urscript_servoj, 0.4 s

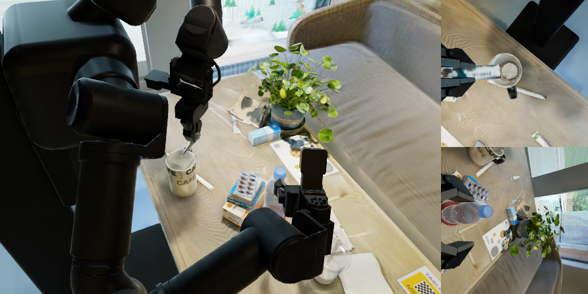R joints 26 -42 -27 -126 -23 28 65, 349 -281 263, 39 77 -50, 89 -45 0, 61. L joints 63 170 59 -124 -12 -30 -54, 197 -2 245, -2 4 -100, 78 63 1, 15. Camera -25 -693 899, 29 66 -70, 91 -40 0
servoj([0.4474, -0.7315, -0.4644, -2.1968, -0.3953, 0.4864, 1.1423]) # right
rq_move(109) # right
servoj([1.1038, 2.9667, 1.0369, -2.1728, -0.2077, -0.5254, -0.9402]) # left
rq_move(219) # left

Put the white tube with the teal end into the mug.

rq_move(106) # right
servoj([1.1477, 2.9736, 1.0389, -2.1925, -0.2941, -0.5060, -0.9353]) # left
rq_move(255) # left
